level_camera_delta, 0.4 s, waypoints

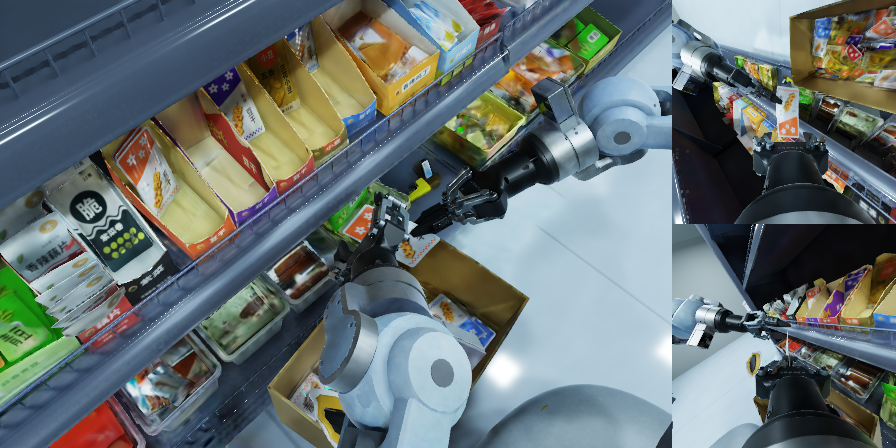R 99 596 362, -86 33 -39, -22 45 87, 5. L 31 564 360, -7 55 83, -54 68 -50, 75. Camera 1179, 0 85 53, 100 0 0

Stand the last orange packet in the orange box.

R500500500500500500495 L499500500500499500481
